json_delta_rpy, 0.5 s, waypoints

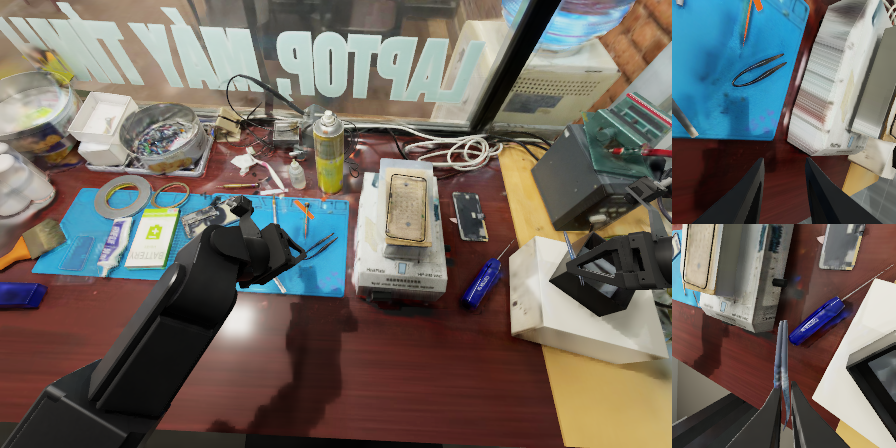R 382 -329 219, 24 49 -84, 15 -87 -47, 7. L 428 99 141, 32 -52 -79, 23 -76 60, 31. Base. Camera 218 24 630, 49 0 -87, 1 -100 0

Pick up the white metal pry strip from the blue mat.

{"right": {"position": {"x": -6.0, "y": -94.9, "z": -4.6}, "rotation": {"roll": -25.3, "pitch": 4.3, "yaw": -7.5}, "grip": 0.00}, "left": {"position": {"x": 9.9, "y": 48.9, "z": -44.1}, "rotation": {"roll": 21.6, "pitch": 10.8, "yaw": 14.9}, "grip": 0.32}, "base": {"forward": -0.2, "left": -0.2, "turn_left": 0.0}}
